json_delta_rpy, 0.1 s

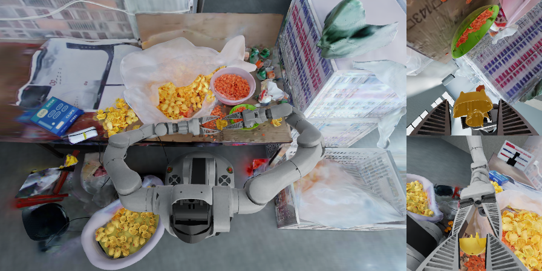R 494 -154 201, 3 88 -47, 89 19 41, 41. L 507 -114 170, 14 -99 -5, 76 8 65, 76. Camera -143 -42 1268, 46 1 -89, 2 -100 0

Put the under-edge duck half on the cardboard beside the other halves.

{"right": {"position": {"x": -0.6, "y": -16.8, "z": -2.8}, "rotation": {"roll": -3.5, "pitch": -0.6, "yaw": -0.5}, "grip": 0.26}, "left": {"position": {"x": -2.3, "y": 13.7, "z": 0.6}, "grip": 0.65}}
